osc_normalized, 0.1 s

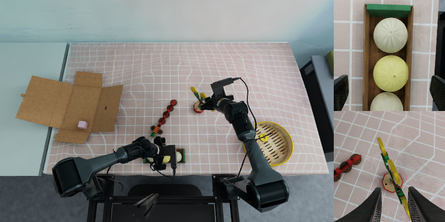R 358 -207 217, 55 18 -81, 32 -95 1, 28. L 134 -4 79, 0 -31 -95, -100 -2 0, 90. Camera 6 -21 1016, 35 0 -94, 0 -100 0

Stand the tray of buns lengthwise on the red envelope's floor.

[0.000, -0.002, 0.001, 0.000, 0.000, 0.000, 0.44, 0.006, 0.004, -0.035, 0.000, 0.000, 0.000, -0.82]
